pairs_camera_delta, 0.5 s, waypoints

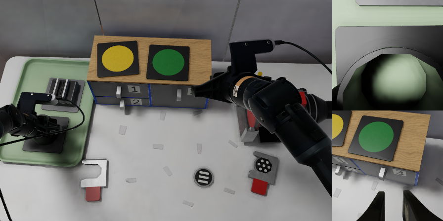R 112 -67 725, -27 -24 93, 96 -13 24, 15. L -369 54 992, 3 15 99, 100 7 -4, 78. Camera 956, 0 -45 -90

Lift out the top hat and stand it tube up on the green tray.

R: position x=-4 y=-8 z=+12 rotation rx=-0.5 ry=+0.7 rz=-0.7 grip=+1 | L: position x=+0 y=+1 z=+0 rotation rx=+0.1 ry=+0.0 rz=+0.2 grip=+22
